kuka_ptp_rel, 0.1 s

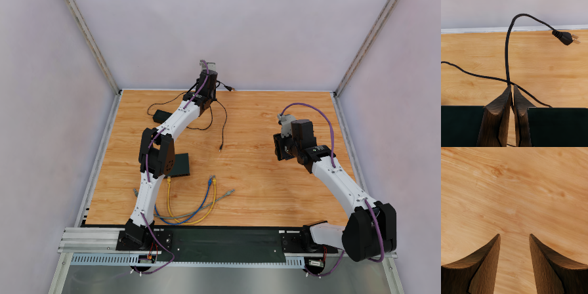R joints 15 74 53 -25 -3 -4, 324 -209 138, 65 24 -72, 35 -94 0, 34. L joints -25 135 122 -18 -21 -10, 607 86 157, 87 -1 -49, -3 -100 -2, 2. Camera -152 20 963, 51 1 -86, 1 -100 0

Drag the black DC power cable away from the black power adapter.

R: GRIP(34.4)
L: PTP_REL {A1 -0.68, A2 -0.68, A3 -2.20, A4 1.13, A5 0.96, A6 0.34}
L: GRIP(0.0)
